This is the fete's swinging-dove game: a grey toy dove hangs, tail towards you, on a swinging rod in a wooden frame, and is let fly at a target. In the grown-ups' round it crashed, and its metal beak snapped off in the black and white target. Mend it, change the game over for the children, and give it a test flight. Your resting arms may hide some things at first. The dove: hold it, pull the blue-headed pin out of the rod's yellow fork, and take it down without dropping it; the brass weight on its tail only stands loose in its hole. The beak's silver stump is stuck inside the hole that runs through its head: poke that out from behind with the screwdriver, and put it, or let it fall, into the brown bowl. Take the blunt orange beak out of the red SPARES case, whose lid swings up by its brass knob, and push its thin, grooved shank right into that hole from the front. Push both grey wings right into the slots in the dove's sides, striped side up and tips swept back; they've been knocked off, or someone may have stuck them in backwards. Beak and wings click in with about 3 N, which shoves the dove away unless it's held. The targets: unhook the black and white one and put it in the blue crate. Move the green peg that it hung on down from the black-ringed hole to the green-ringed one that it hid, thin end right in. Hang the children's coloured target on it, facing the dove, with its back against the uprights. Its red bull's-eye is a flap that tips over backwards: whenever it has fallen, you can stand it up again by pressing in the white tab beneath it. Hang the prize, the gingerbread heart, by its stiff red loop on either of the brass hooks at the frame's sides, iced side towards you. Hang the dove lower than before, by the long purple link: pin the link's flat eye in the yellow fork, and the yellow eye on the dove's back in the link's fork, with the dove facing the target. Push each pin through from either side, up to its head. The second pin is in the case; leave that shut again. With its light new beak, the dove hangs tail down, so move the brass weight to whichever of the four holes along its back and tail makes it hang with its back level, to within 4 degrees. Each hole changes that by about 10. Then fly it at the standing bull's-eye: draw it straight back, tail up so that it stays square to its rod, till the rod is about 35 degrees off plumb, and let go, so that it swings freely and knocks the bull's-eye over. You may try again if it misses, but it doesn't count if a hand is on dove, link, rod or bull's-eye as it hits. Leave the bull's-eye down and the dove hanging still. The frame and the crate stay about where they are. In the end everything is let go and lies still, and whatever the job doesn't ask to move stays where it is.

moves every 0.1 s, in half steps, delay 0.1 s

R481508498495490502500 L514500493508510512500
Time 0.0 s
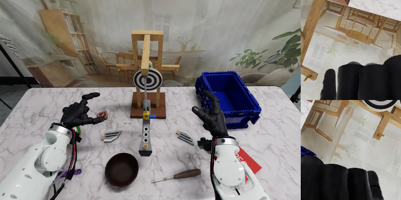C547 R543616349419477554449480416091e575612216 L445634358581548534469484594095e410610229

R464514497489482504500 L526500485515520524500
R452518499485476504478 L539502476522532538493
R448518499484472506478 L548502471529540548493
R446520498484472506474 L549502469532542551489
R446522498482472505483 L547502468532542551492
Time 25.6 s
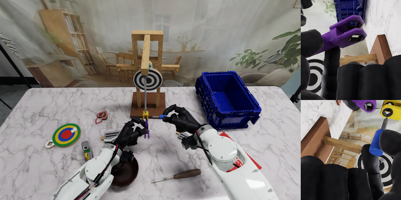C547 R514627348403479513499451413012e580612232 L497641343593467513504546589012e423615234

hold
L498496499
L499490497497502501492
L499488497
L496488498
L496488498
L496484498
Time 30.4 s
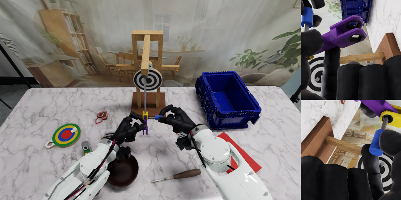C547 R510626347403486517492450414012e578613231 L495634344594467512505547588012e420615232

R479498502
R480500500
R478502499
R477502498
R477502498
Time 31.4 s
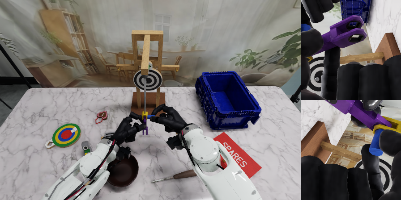C547 R503626347403486518492451413012e575614232 L495634344594467513505547588012e420615232

R496502498
R496502498
R496502498
R496502498
R496502498
R496502498
R498502499499498502514 L501500498500500500514
R499502497 L501500498500500500506
R501500498500500500511 L501500498500500500516
R506496501502502501505 L500502500500500500514
R531494505507500494500 L468504499499500502509
R556492507515498487500 L435508499
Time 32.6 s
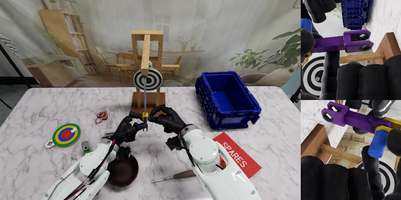C547 R502626347402486516493451413021e575614233 L494633343593467512505547588026e419614232

R542482519536492468500 L403512501500496515500
R510474526552486453500 L394514497499494528500
R495468531555482450500 L389516494500492535500
R495468531553482449500 L389520494498492539500
R496468533553480449507 L389524494497492540506
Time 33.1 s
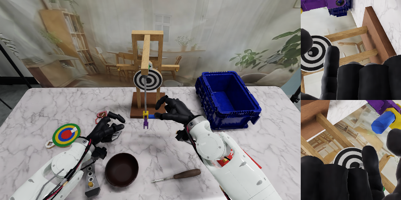C547 R507622351402518505493489401021e584609240 L470636343598486516492547588028e405608228

R494466532554478452507 L391524495499492541506
R496468533555480450508 L391532493498492543508
R496470533553480449506 L394536492497492542506
R494468532553478449508 L396538493497492542507
R496468533553480449506 L396540493498492545506
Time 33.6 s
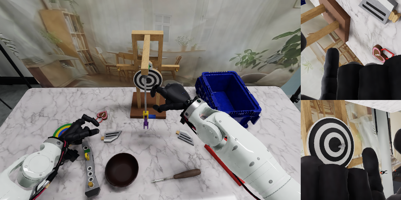C547 R505616358420560506520535409032e589602254 L443643342595522523469541586037e392597224

R496468533553480449508 L396544493498492545508
R494468532553480449506 L396548493496492544506e484478493
R494468532553480449508 L396550493496492544507e487484494
R492470532551482448506 L396548493497490542506
R492470532553482449508 L394548492498490545505
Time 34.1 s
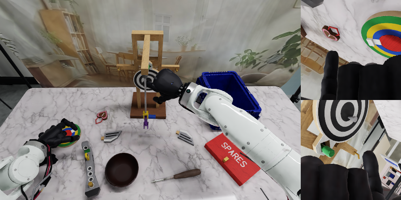C547 R503610366453583530558554439044e592594267 L418654341576558529450526582048e386591223

R491470529553482449506 L397550489496492544500
R493472530554484447500 L398548492496492544500
R491470529553482449500 L397544496498492545500
R490472528553482449500 L415534495498492534500
R491474529555484450500 L433526494498494525500
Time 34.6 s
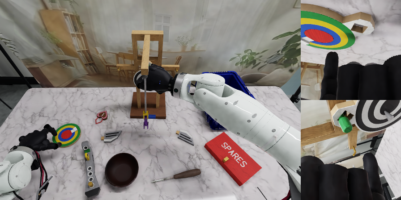C547 R500605374486574566589539476050e592584276 L392665340546583532438505578051e385589225

R488474527554482452500 L464514497498496514500
R486474527554480452500 L487506499
R488478521546484461500
R492484514535488472500
R497492507517494486500
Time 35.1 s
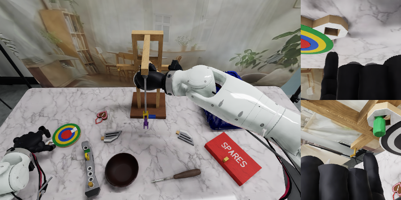C547 R498600380498538592600504500050e591577283 L386668340538587532435500576051e385589226

R499494502
R499494502
R499494502
R500494500
R502494501
R502494501
R502496501
R502496501
R502494501
R502494501
R502496501
R502496501
R502494501
R502494501
R502496501
R502496501
R502494501
R502494501
R502496501
R502496501
R502494501
R502494501
R502496501
R502496501
R500496515
R500496529
R503494537
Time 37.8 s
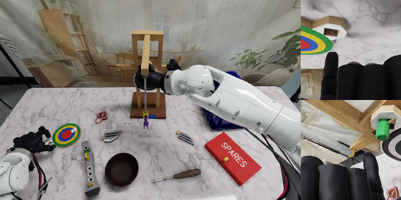C547 R497600383498534594600500502050e589575285 L386668339538587532435500576051e385589226

R504494539501502498500
R503494538503504499495
R501494538502502501495
R503496523500500500460
R505494509500502500460
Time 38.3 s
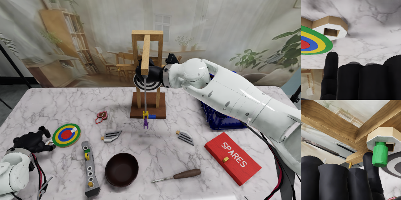C547 R497600391499534594600499501042e584575288 L386668339538587532435500576051e385589226

R501492503502502501468
R501492503502500501468
R501492503502500501468
R502490501
R502488496
R502486496
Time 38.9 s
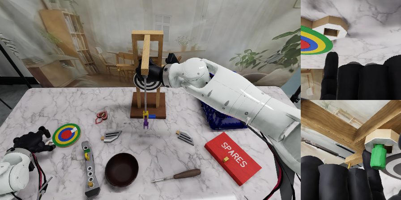C547 R497600391500534594600499501036e584574289 L386668339538587532435500576051e385589226

R503484499
R504488502
R504488502
R502492501
R502492501
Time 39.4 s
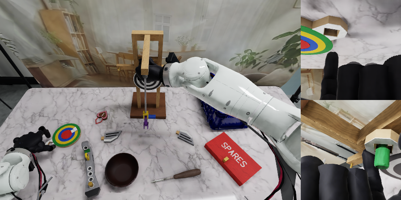C547 R497599391500534594600499501035e585574288 L386668339538587532435500576051e385589226

R502492501
R502492501
R501492503
R501494503
R502496501
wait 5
R498500499
R496502498
R500504496
R503504493
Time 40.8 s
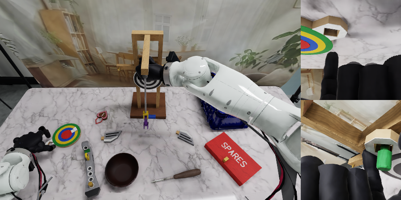C547 R497598391500533594600499501035e585574288 L386668339538587532435500576051e385589226

R499508493
R491510496
R495510496
R504510495
R503510497
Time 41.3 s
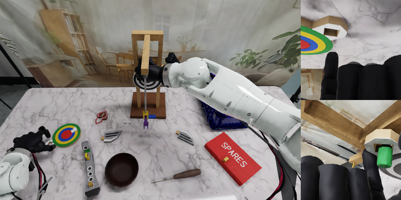C547 R497598390500533594600500501035e585574288 L386668339538587532435500576051e385589226

R495508496
R494506495
R495506491
R498506495
R501508498
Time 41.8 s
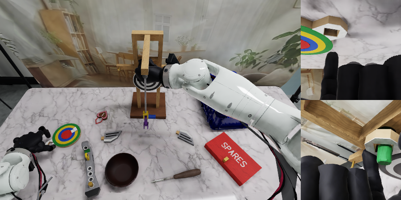C547 R497598389499533594600500501035e586575288 L386668339538587532435500576051e385589226

R501508498
R501508498
R503506499
R501506498
R500506500
R500506500
R500506500
R498506499
R498506499
R499504497
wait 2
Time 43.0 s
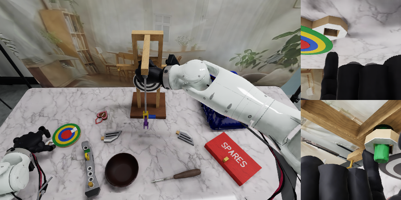C547 R497599389500533594600499501035e586575287 L386668339538587532435500576051e385589226

hold
R500502485
R500506470
R499508458
R498506451
R536520459488518508490
R572534471476536515490
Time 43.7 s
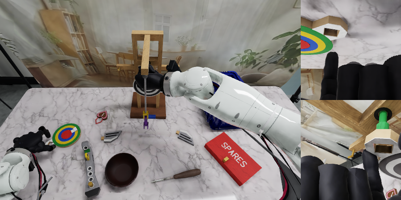C547 R499601381502535594600501497035e591577282 L386668339538587532435500576051e385589226

R594538476473544521490
R597534478475548522490
R603532480475552522490
R604526483478552521490
R608518484482552521490
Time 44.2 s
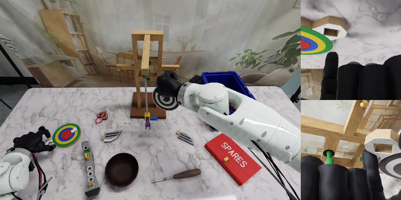C547 R524610376532558575587513453035e600583270 L386668339538587532435500576051e385589226

R609514487486554522490
R610508490488556521490
R609504492490556522490
R610496494494556524490
R612492499494556524490
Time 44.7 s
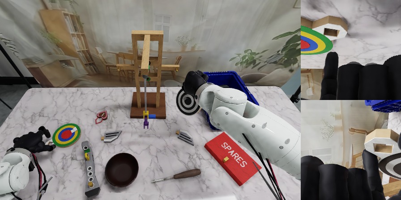C547 R553613373549574545549519415035e603587261 L386668339538587532435500576051e385589226

R612488504496556524490
R612486508498558525490
R611486512498560525490
R609484516498560525490
R606480523496560524490
